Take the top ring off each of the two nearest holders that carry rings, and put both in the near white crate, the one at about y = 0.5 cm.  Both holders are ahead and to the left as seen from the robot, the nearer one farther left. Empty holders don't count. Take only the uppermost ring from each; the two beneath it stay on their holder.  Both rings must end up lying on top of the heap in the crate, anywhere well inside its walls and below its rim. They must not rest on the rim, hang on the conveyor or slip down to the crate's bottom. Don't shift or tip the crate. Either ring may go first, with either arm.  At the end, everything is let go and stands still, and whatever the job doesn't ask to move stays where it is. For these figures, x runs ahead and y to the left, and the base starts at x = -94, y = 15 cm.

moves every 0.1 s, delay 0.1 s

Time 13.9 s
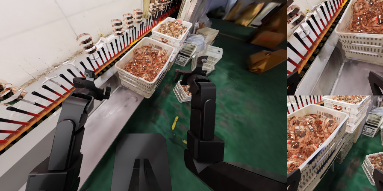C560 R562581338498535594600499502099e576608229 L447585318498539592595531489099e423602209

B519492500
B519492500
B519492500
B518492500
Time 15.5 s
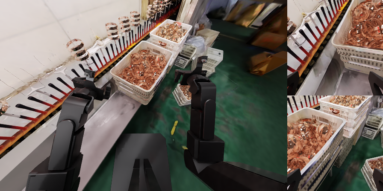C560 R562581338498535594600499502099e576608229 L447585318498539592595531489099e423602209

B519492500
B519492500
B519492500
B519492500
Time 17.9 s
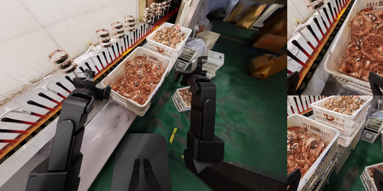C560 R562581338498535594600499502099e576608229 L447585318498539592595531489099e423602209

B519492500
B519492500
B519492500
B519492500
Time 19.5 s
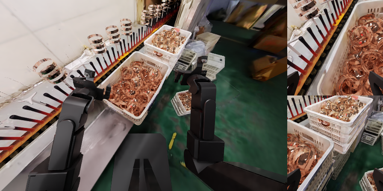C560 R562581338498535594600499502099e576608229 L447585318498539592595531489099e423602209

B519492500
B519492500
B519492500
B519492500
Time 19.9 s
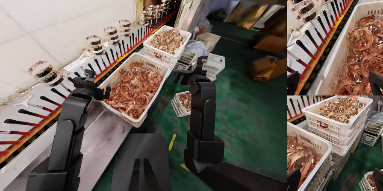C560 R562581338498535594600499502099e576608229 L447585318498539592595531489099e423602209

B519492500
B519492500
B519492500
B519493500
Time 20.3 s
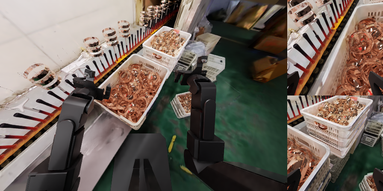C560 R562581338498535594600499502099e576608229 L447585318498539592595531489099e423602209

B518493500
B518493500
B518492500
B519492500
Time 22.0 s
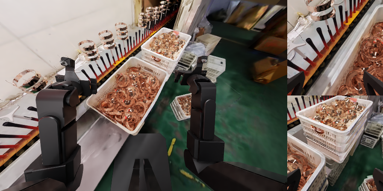C560 R562581338498535594600499502099e576608229 L432575315483553583598516511079e419600219

L470462498498486491487
L467466497498487490491
L481475500498496501500
L479483496491496502492e380342541
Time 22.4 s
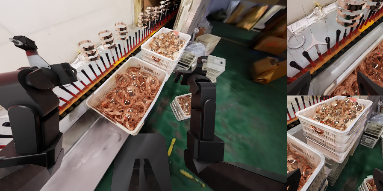C560 R562581338498535594600499502099e576608229 L420564314476558578595498531066e396581232

L474484495488495498492e431368530
L477482497494496501500
L479484498496495498492
L476491497490493490492
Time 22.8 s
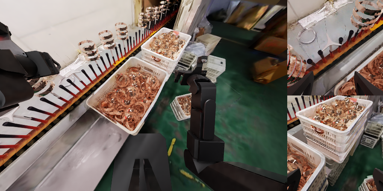C560 R562581338498535594600499502099e576608229 L414562312478572566594497535053e370542238

L460482500491490492487e488463482
L455482503491489494492e490464481
L470486504496492497500
L475491504496494496492
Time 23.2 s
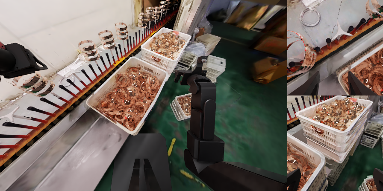C560 R562581338498535594600499502099e576608229 L401558311479582553589493546040e368533233

L476495501493495494492
L469493501493492495500e496473489
L480498500495495497500e496474493
L480492501497496501492
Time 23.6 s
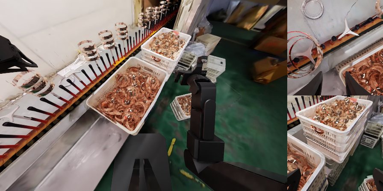C560 R562581338498535594600499502099e576608229 L394557312484588545586490550032e367529230

L486497500495497497492
L485498501496496497500
L486495501497496498500e499481496
L488495500497497498500e499479496
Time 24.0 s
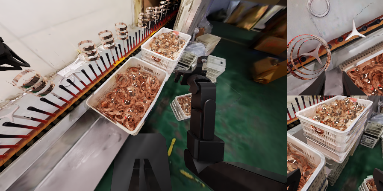C560 R562581338498535594600499502099e576608229 L392558311489592539584488552024e366524229

L483493500498497501500
L487498500497497498500
L489498500497497498500
L491496500e500489498
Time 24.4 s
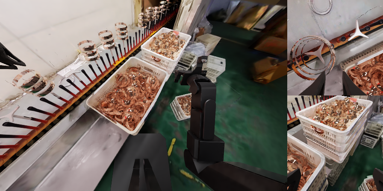C560 R562581338498535594600499502099e576608229 L388557311489593535583489555024e366520228

L494496501e500489498
L494496500
L496497500
L496498500
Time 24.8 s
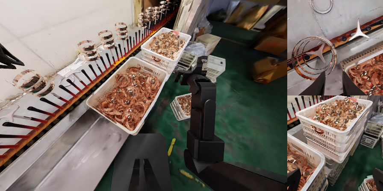C560 R562581338498535594600499502099e576608229 L387557311489593535583489555024e366518228

L496497500
L497498500
L498498500
hold
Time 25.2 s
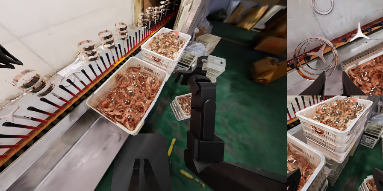C560 R562581338498535594600499502099e576608229 L386556311489593535582489556024e366518228

hold
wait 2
L501507502496501494500
L502514504491502489500
L499516508490501488500
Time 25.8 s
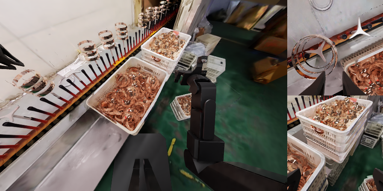C560 R562581338498535594600499502099e576608229 L386558311495596528582488555024e366519229

L502519511490502487500
L503521509491501488500e502505515
L503520508493500491500e501500512
L499516506495500495500
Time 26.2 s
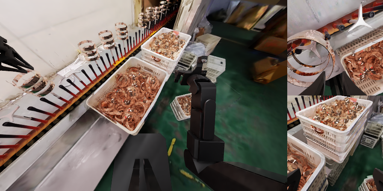C560 R562581338498535594600499502099e576608229 L387565313511598516581482555024e366521232

L502510505497500496500
L505511504
L506511503e501496505
L506512502e500494504
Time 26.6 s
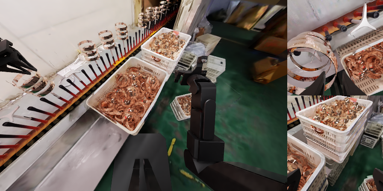C560 R562581338498535594600499502099e576608229 L388569315516598514580479556024e367521234

L502508501
L501506501
L501507501
L502508500
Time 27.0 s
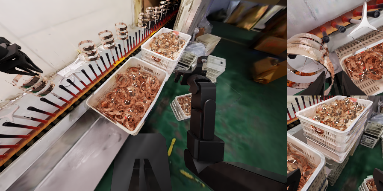C560 R562581338498535594600499502099e576608229 L388571316515598514581480556024e367520236

L503507499
L503506499e500496502
L503506499e500496502
hold
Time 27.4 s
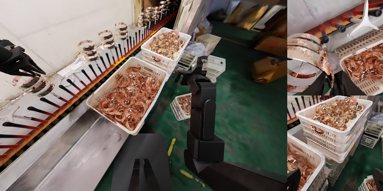C560 R562581338498535594600499502099e576608229 L389574315516598512581480555024e367520236

L498498500
L499497501
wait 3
L501499500500501500495
L501499500500501500495
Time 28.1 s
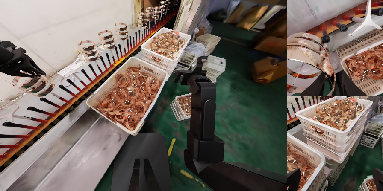C560 R562581338498535594600499502099e576608229 L389574315515598512581480555022e367520236

L500499500500500500493
L500499500500500500493
L500499500500500500493
L500499500500500500495
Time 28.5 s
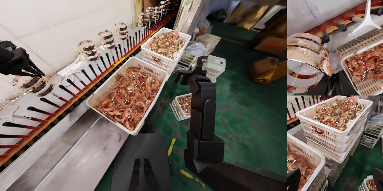C560 R562581338498535594600499502099e576608229 L389574315515598512581480555011e367520236

L500499500500500500495
L500499500500500500495
L500499500500500500495
hold
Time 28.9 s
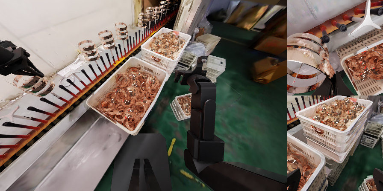C560 R562581338498535594600499502099e576608229 L389574315515598512581480555005e367519236

hold
L500499500500500500506
L500488500
L500476500
L499461503508499505500
L500454503514497509500
L504468500510500506500
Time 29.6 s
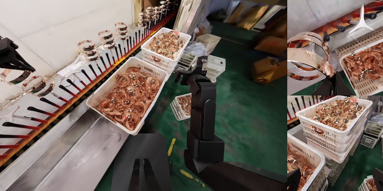C560 R562581338498535594600499502099e576608229 L386561315509598520579481558005e367518235

L507488500504503501500
L505501500
L504502500
L504502500
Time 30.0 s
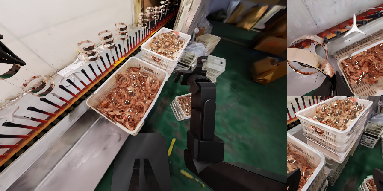C560 R562581338498535594600499502099e576608229 L387558316507597524580480556005e366516232

L504502499
L504501499
L503500500
hold
hold
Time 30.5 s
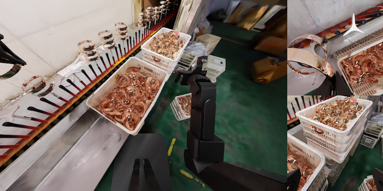C560 R562581338498535594600499502099e576608229 L388558315508597524581480556005e367516233

hold
L516500501500503501500
L530501503500506501500
L542501506501510501500
L528500505501507501500
L527500504501507501500e503496514
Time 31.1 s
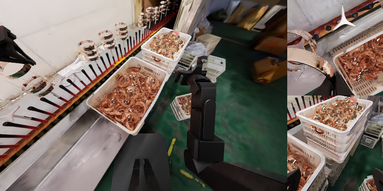C560 R562581338498535594600499502099e576608229 L399558316509597523585480548005e367518238

L530500505501506501500e504495519
L540499505500509501500
L528502503500507501500
L527502504501507500500
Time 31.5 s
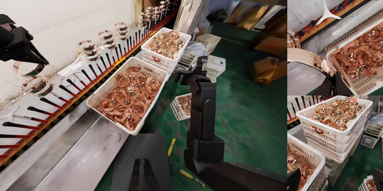C560 R562581338498535594600499502099e576608229 L411558318510597523589481541005e369518245

L530502505501506501500
L540503508501509501500e510495531
L528502504500507500500e507489520
L521503505500505501500
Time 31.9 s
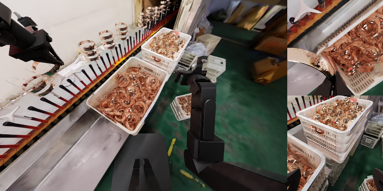C560 R562581338498535594600499502099e576608229 L422560320511597523592481533005e371519254

L526508508500504500500
L538513509499507499500
L525509505499506500500
L522512505499504500500e509497519
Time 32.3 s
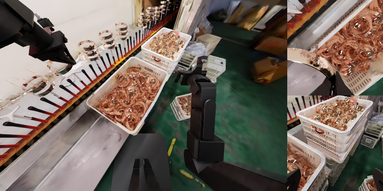C560 R562581338498535594600499502099e576608229 L432562323514596523594480527005e375519263

L525516508499504500500e512499523
L532514512499506500500
L521507510500503499500
L517512509499502500500
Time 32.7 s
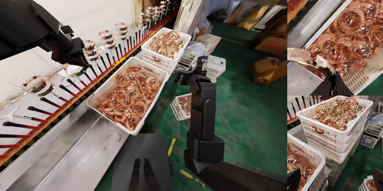C560 R562581338498535594600499502099e576608229 L443567325517596522596479520005e380521271

L521517511498502500500
L531522512497504499500
L519517509
L516516509498501500500
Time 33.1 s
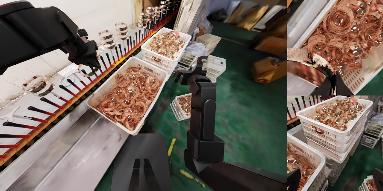C560 R562581338498535594600499502099e576608229 L453571329520596519596477516005e385525279

L521518512499502500500
L532523512498504499500
L519518507
L516517508498501500500
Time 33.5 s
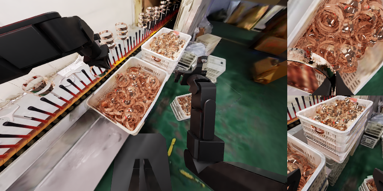C560 R562581338498535594600499502099e576608229 L463576332522596518596475511005e392530286

L521519511499502500500
L531524512498504500500
L519519507497502501500
L513522507497500500500
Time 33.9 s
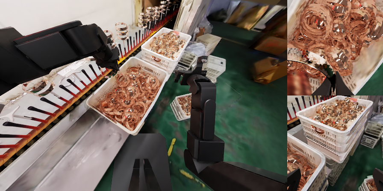C560 R562581338498535594600499502099e576608229 L472581335524596517596474506005e398534291

L515527509498501500500
L523534509497503499500
L520536508497503499500
L511541506496500500500
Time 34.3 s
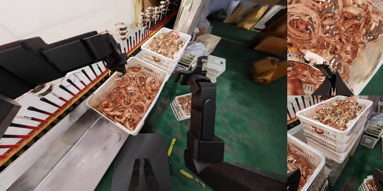C560 R562581338498535594600499502099e576608229 L480590339528595514596471501005e404540294

L507544505496499500500
L504544503496500500500
L500545501495500500500
L497546501495499500500
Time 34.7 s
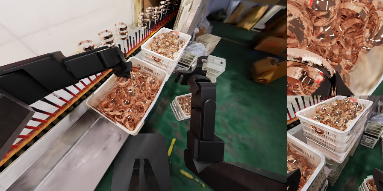C560 R562581338498535594600499502099e576608229 L483604340532594510595468500005e408548294

L496531501496498501500
L497531499497498501500
L499535501498500500500e508522494
L498546498495500500500e510528492
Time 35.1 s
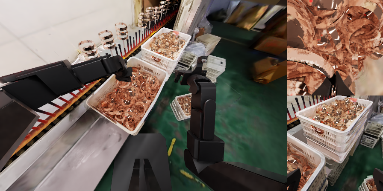C560 R562581338498535594600499502099e576608229 L482616340532594508595468499005e409554292

L498533497495498500500
L496526503497497500500
L498526504
L497533500497498500500
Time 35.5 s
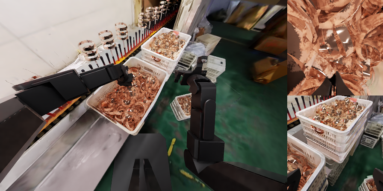C560 R562581338498535594600499502099e576608229 L483627340534594505594466500005e412560291

L497530498496499500500
L496522500497499501500
L497518500
L498517498
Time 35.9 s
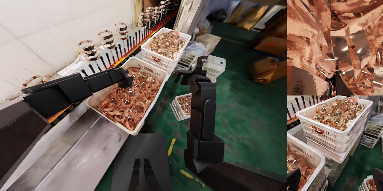C560 R562581338498535594600499502099e576608229 L482634341535594502594465501005e414564290

L499517497
L498516498
L499515498
L498515498
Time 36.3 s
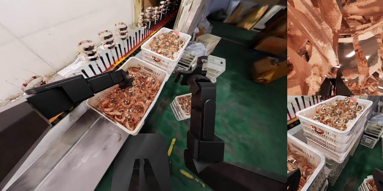C560 R562581338498535594600499502099e576608229 L483637341536593502593464501005e415565290

L498515497
L498513498
L498510498499499502520
L499508498499499502520
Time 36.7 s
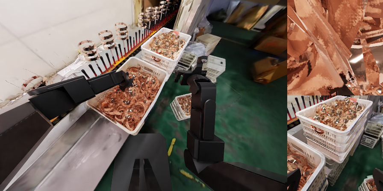C560 R562581338498535594600499502099e576608229 L482639341536593502593464501012e415566289

L500507498499499501512
L499507498
L498507497
L499505498
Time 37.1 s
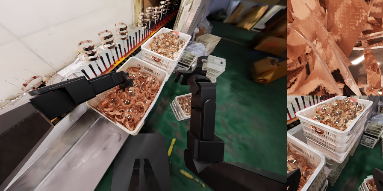C560 R562581338498535594600499502099e576608229 L482640340535594502594465502023e416566289

hold
hold
hold
hold
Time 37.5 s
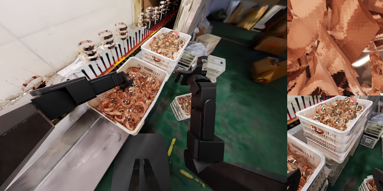C560 R562581338498535594600499502099e576608229 L483641340535594502594465502023e416566290

L499477500503500503500
L499455500505499505500
L507435500507503503500
L503428507510502504500
L500430507509501504500e489471509
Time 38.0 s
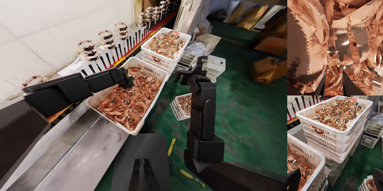C560 R562581338498535594600499502099e576608229 L482624340526596508596474506023e413560291

L498435503508501504500e491472509
L493438509508498503500
L485435517509497504500
L476440521509494504500
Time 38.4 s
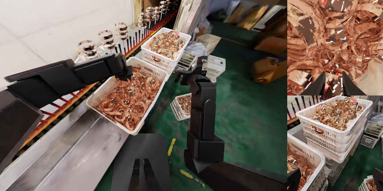C560 R562581338498535594600499502099e576608229 L479602343519597516598480509023e410549295

L471446521508493504500
L468450521507492505500
L468449523507491505500
L469449523507491504500
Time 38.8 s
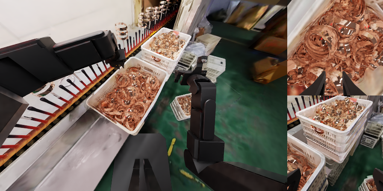C560 R562581338498535594600499502099e576608229 L468584350511596525597484519023e406536297

L466450524507490504500
L460454526506488505500
L457456529506487505500
L460465526504488503500
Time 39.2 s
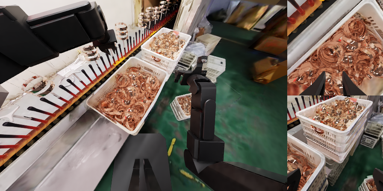C560 R562581338498535594600499502099e576608229 L457567359502594533594488531023e404523297

L462473524503488502500
L463478522503488502500
L463481523502488502500
L462483523502488501500e498479498
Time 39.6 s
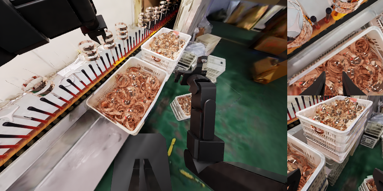C560 R562581338498535594600499502099e576608229 L445561368495594535589489544023e403517297

L463486522501488501500e500480499
L472487514501492501500
L478489512501493501500
L482491511501494501500
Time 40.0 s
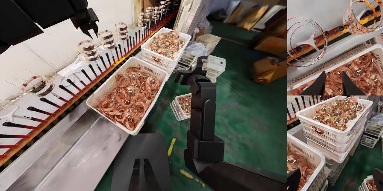C560 R562581338498535594600499502099e576608229 L435559374490594534583489554023e404513297

L481489512502494500500
L487489511502496500500
L491489509501497500500
L494488508
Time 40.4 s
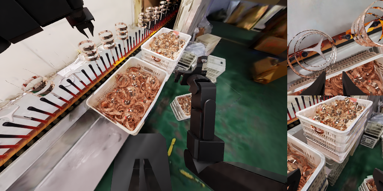C560 R562581338498535594600499502099e576608229 L429560377488594532580490560023e404513297

L494487508502498500500
L493489507502497500500
L494490507e503488501
L495489507502498500500e503487501
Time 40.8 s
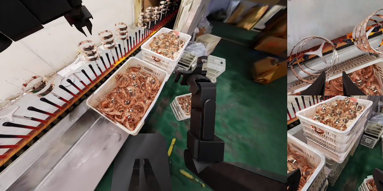C560 R562581338498535594600499502099e576608229 L426559379487594533578489562023e405512298

L496488504
L499490503
L500491502
L500491502
